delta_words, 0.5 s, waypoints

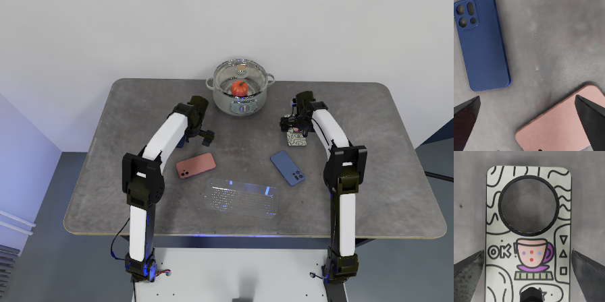R 299 880 640, -1 94 34, 100 1 0, 80. L -132 824 558, -14 95 29, 93 22 -28, 87. Camera 925, 1 86 52, 100 -1 0

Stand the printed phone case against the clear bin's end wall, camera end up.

R left 85 up 53 near 64 tipaway 16 ccw 31 tipleft 11 close 41 L right 44 up 58 near 33 tipaway 4 cw 31 tipright 10 open 1
